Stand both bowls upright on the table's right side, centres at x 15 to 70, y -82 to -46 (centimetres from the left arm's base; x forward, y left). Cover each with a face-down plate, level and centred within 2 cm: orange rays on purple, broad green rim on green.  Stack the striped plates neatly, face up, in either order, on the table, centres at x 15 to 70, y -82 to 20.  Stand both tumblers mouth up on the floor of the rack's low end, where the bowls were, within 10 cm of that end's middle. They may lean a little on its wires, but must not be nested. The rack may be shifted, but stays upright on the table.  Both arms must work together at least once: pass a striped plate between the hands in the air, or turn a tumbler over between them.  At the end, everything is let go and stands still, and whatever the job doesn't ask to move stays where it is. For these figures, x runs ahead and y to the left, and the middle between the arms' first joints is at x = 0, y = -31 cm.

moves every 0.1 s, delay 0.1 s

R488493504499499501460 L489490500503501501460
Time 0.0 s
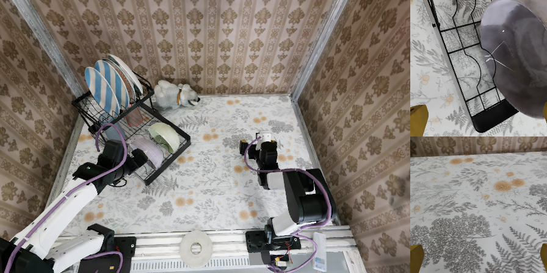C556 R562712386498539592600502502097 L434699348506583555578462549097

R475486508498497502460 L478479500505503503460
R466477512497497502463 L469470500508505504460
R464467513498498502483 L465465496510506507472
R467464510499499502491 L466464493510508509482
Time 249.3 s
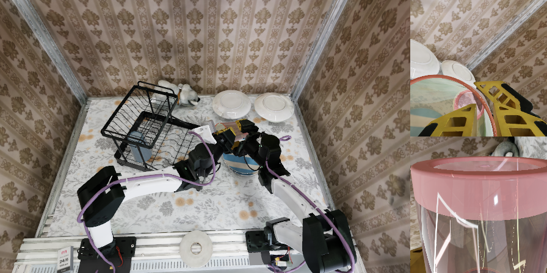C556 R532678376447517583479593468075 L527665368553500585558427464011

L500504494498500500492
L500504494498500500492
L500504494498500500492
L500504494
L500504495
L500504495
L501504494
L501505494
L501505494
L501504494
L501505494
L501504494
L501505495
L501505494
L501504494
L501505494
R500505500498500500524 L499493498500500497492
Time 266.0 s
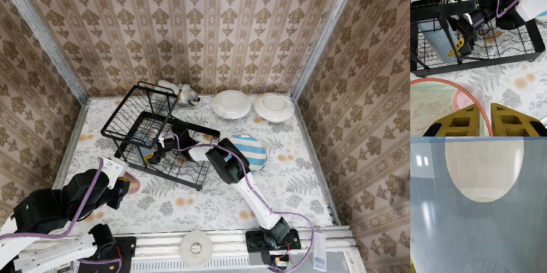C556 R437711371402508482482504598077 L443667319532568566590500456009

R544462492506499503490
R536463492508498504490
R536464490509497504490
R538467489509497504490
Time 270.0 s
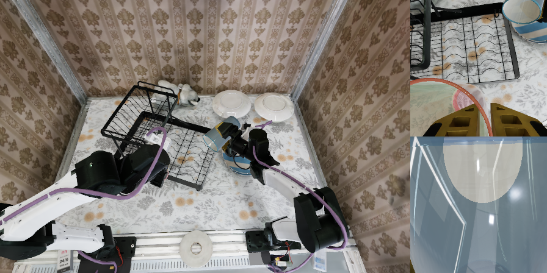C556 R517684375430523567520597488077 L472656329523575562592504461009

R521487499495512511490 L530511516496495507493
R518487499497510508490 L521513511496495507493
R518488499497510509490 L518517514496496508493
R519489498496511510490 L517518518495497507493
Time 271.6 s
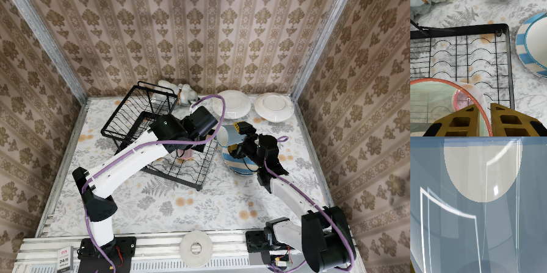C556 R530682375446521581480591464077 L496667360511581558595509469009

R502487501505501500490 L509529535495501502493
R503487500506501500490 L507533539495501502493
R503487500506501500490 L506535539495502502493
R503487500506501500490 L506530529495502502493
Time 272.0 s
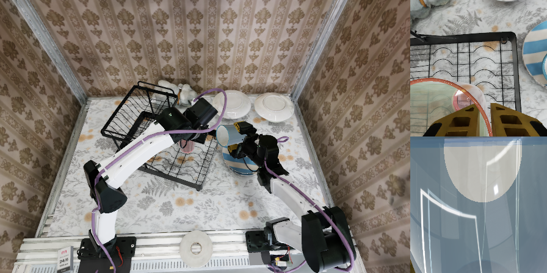C556 R530682375446521582479591463077 L496672371509582557595510470009

R503487500506501500490 L506528531496503501493
R503487500506501500490 L506529532497503500493
R503487501505501500490 L505525525497503500493
R503488500505501500490 L503528527497502500493
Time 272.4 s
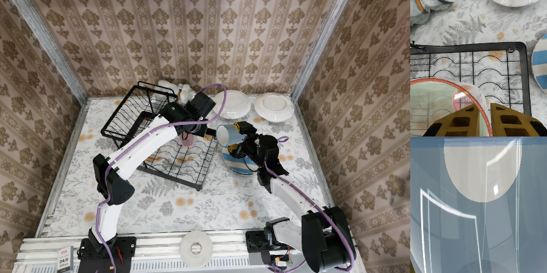C556 R530681375446520582479591464077 L495678381509582556595510470009

R502490500504501500490 L504528527497503500493
R502490500504501500490 L506526524497503499493
R502490500504501500490 L503531517495502501493
R502491500504501500490 L501532509495502501493
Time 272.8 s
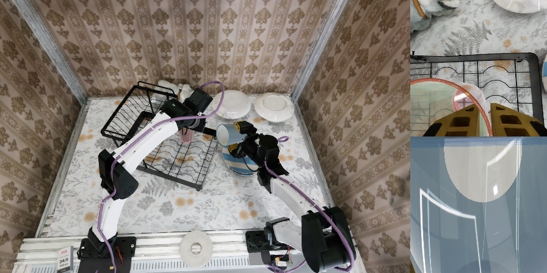C556 R530681375446519582479591464077 L494682389509582557595511470009

R502491500504501500490 L502531504494502501493
R502491500504501500490 L500528501496502500493
R502492500503501499490 L498524499497502499493
R502493499503501499490 L498525498497502499493
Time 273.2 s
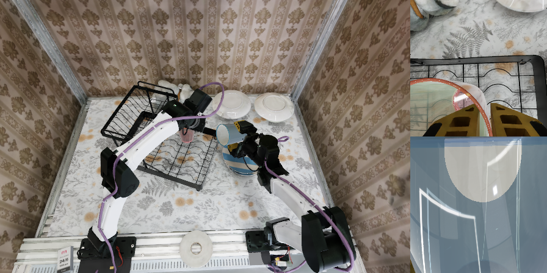C556 R530680376446519582479591465077 L494688390508583556595511470009

R502493499 L499513498499502498493
R502493499 L501501500501501496493
R502493499 L502497498500501496493
R502494499 L502499495
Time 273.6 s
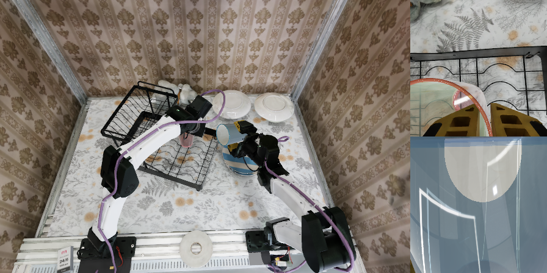C556 R531680376446518582479591465077 L494695391507584554594512469009

R502494500 L503502493498501499493
R502495500 L503503492
R502496500 L501503492
R502496500 L501503493
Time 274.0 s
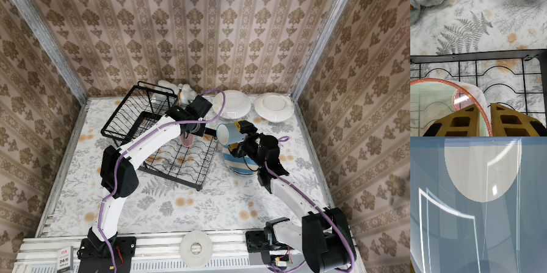C556 R531680375446518582479592466077 L495694391508583555594512469009

R502496500 L501503493
R502496500 L501503493
R501496500 L501503493
R501496500 L501503493
R501497500 L501503493
R501498500 L501503493
L501501494
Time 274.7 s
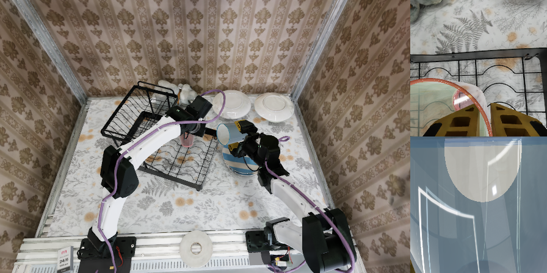C556 R531679375446517583479592467077 L495695391508584554594512468009

L500498496
L499497498
L499497499
hold
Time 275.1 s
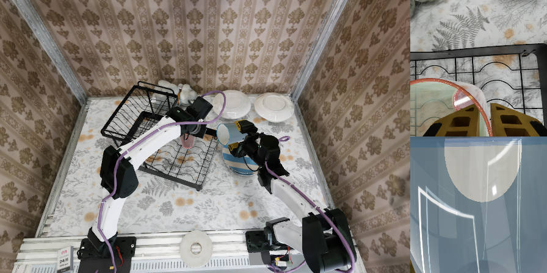C556 R531679375447517583479592467077 L495695389509584553594511468009

hold
hold
hold
L495502500499499501523
L491505500498499502523
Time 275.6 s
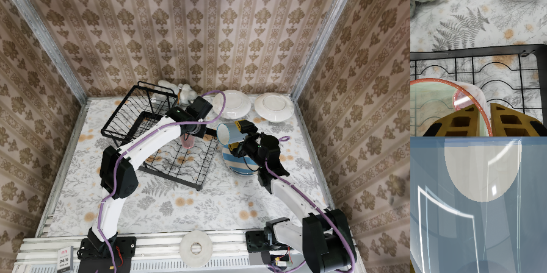C556 R531679375447517583479592468077 L495695389509584553594510468011

L490492496497499503517
L490480493496499504500
L487472479497498503500
L485472467499498503500
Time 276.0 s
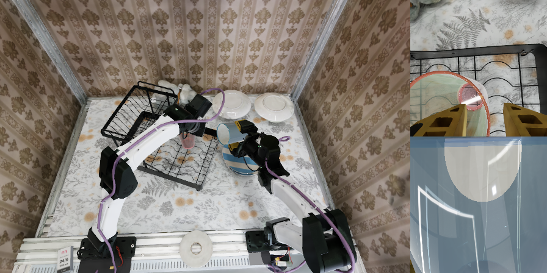C556 R531679375447517583479592468077 L495689389510584554594510468030

L485486454498498503500
L490490451500498502500
L493493458502497500500
L502495472506495494500
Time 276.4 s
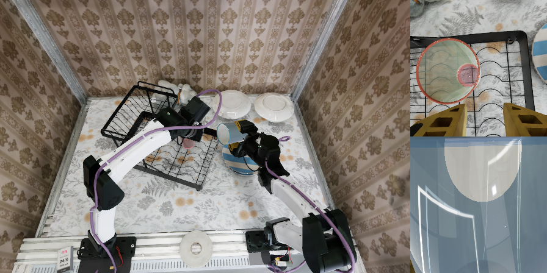C556 R531679375447517583479592468077 L493680374512583554594508467030

L512496484510493488500
L521495496514492483500
L527492504516492479500
L527488508516492476500
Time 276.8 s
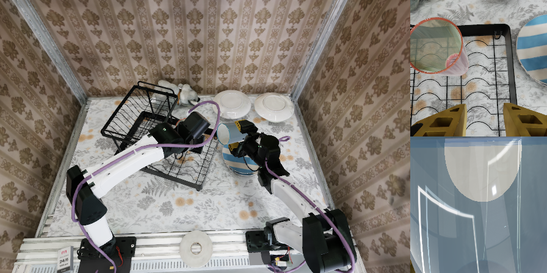C556 R531679375447517583479592468077 L496679364519578560595500469030

L526484510516492475500
L524480507516493474500
L523478505516493473500
L520477501515494472500
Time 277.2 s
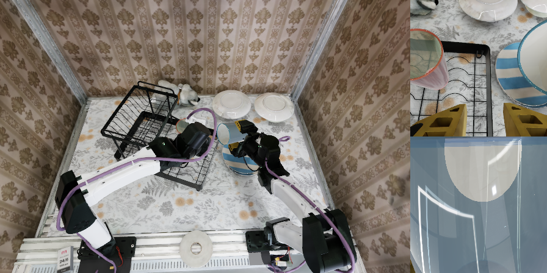C556 R531679375447517583479592468077 L502677363532564570595484472030

L518476500514494471500
L514475498513494471500
L512473497512494470500
L508472494511495469500
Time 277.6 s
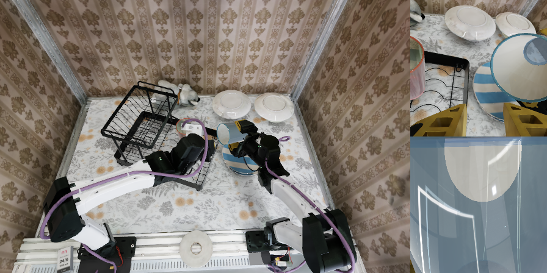C556 R531679375447517583479592468077 L507673359543546577589464472030

L504472492511495469500
L500472490510496469500
L498472489509496469500
L500476492508497469500
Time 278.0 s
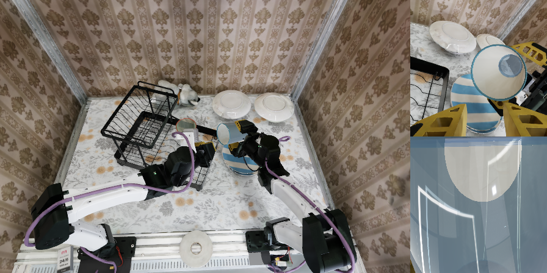C556 R531679375447517583479592468077 L507668354551527581578445469030

L502482494507497470500
L514485504505498476500
L521486511504498482500
L522489515504498487500
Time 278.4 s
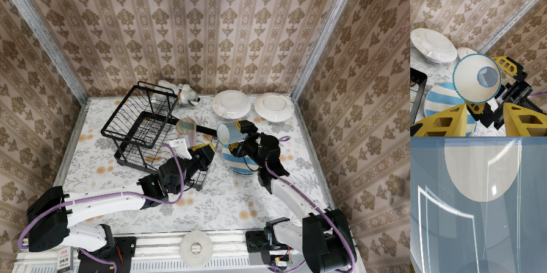C556 R531679375447517583479592468077 L508664351555509583562430466030

L523497516502499493500
L520498516502499495500
L520499516502499496500
L519502515502500497500
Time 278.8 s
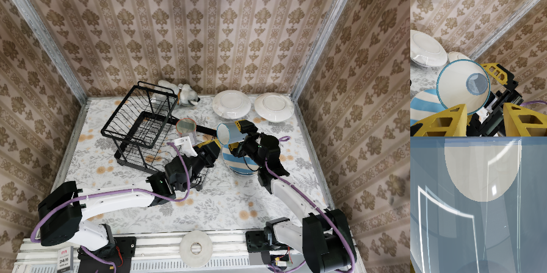C556 R531679375447517583479592468077 L513662354556504583558426465030

L517505514
L515505514
L513504513
L510502509
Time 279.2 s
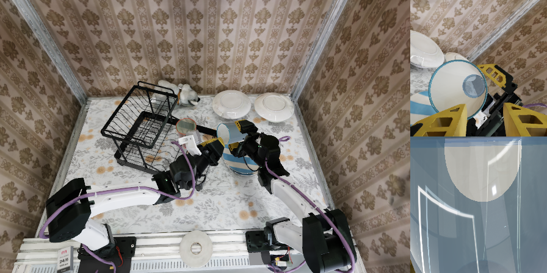C556 R531679375447517583479592468077 L516663355556503583557426465030

L508501506
L507500504502500500500
L507500504
L506501506
L506501506
L506501505
L506501505
L506501506
L506501505
L506501505
L506501505
L506501505
L506501505
L506502505
